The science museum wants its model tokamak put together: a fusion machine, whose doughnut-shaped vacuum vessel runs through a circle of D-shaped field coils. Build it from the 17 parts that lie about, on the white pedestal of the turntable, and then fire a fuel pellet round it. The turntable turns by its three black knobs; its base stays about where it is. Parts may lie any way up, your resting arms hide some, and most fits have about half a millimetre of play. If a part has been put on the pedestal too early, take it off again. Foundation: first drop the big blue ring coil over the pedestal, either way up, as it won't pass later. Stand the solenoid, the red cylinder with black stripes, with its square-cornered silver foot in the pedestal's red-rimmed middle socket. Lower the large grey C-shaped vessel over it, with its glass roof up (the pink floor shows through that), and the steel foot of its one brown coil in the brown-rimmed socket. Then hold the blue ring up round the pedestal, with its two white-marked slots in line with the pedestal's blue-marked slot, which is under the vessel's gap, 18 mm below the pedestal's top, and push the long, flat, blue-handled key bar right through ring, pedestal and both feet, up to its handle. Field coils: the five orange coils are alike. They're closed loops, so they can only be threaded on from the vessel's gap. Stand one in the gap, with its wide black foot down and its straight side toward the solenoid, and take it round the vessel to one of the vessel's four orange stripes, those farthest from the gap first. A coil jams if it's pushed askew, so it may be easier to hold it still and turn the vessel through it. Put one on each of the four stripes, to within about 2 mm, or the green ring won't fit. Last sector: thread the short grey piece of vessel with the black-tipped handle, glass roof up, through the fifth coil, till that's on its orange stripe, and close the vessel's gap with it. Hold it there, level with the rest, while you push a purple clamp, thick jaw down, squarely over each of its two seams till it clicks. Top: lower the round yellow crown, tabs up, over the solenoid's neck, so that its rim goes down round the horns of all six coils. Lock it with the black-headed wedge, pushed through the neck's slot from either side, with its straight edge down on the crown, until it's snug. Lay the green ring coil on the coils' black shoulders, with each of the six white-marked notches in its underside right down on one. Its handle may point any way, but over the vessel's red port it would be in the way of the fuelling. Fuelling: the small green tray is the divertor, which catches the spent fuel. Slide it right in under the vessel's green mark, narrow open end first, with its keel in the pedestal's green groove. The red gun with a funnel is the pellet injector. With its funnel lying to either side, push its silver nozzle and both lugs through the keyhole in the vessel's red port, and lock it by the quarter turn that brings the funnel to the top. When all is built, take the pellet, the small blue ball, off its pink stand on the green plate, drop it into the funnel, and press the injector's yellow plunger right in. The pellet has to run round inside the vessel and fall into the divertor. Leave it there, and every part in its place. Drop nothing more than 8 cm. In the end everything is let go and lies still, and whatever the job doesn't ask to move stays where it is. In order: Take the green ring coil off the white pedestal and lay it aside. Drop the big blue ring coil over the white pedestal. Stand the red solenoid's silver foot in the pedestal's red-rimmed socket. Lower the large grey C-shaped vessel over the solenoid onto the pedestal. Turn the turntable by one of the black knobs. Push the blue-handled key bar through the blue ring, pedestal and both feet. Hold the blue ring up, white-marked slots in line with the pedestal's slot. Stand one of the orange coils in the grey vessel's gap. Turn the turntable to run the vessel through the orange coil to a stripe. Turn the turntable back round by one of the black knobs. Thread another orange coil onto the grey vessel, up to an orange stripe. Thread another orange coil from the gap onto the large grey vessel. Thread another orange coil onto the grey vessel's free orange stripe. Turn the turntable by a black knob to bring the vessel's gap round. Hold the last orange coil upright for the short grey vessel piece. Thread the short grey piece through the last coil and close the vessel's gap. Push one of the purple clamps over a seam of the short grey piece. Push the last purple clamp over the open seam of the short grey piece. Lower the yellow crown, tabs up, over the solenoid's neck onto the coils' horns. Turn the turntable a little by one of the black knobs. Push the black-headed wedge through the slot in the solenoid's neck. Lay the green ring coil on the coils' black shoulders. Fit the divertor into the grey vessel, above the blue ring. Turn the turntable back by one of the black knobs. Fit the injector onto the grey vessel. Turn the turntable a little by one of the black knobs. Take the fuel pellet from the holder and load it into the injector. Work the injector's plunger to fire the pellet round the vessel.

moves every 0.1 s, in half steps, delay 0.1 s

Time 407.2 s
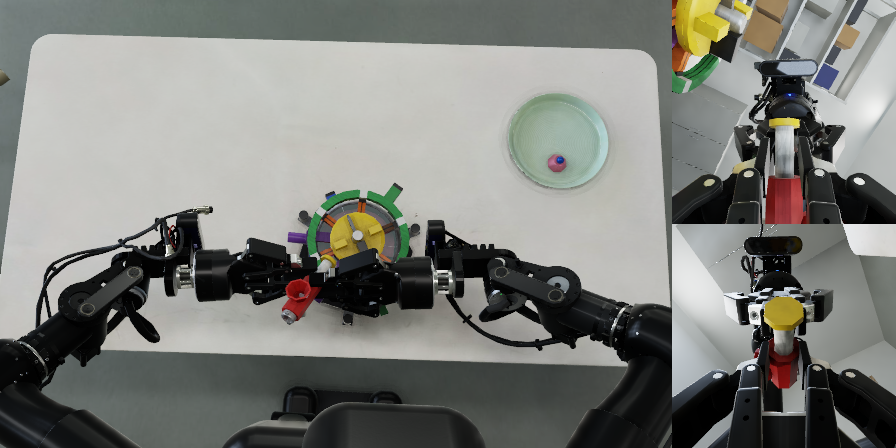C578 R489766285400505498495413549027e600731261 L489769292600504506501411545024e391735248

R510498508498502494490 L450498496498494502500
R521494515495502488490 L448494495498488504500
R533506522495506480490 L443506479492484504500
R541520526495506478490 L438520469488482507500
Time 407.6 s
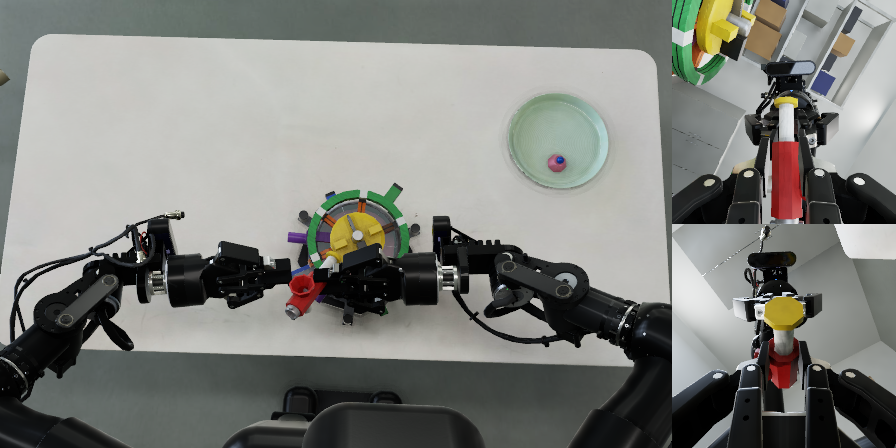C578 R491766287401511499491415551027e601728261 L480768291599505511499411546024e387731243

R545526526495506478490 L438530465484482507500
R551526528493508476490 L448536460482480507507
R557526527491510476490 L458546452480482507506
R553524525493510478490 L468542454480486505500
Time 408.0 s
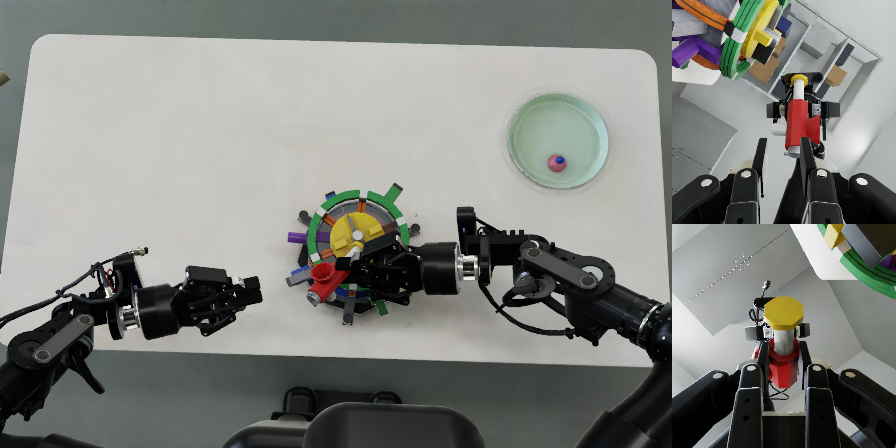C578 R500771292404526503480420557027e604720259 L469774284597511524496416555028e383725234

R559522523491510478490 L490548466476488505500
R565520523489512479490 L511556473474490503500
R563518523491512480490 L519550477476492501500
R565514521489512483490 L513542481478494503500
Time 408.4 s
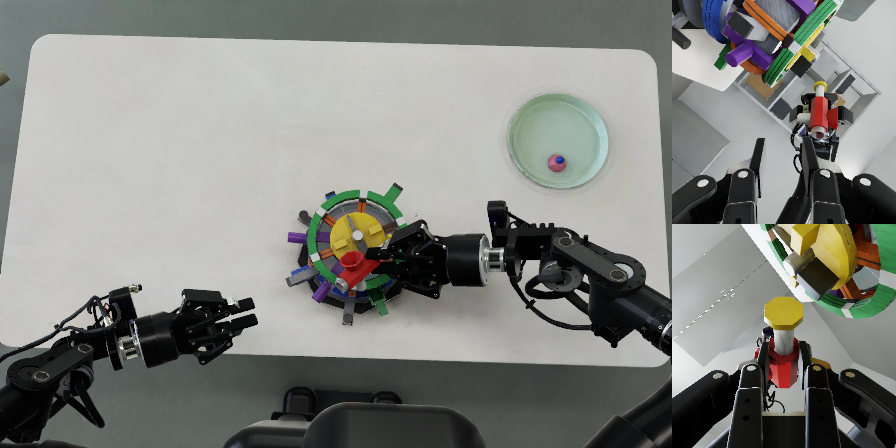C578 R512776296409541507472428564027e607714255 L468784278594518530493426567030e383725231

R571512519487512483490 L509538484476494505500
R571510519489514483490 L505536486476494507500
R571504515489514485490 L501530486478494505500
R575500510485514487490 L495526488478492505500
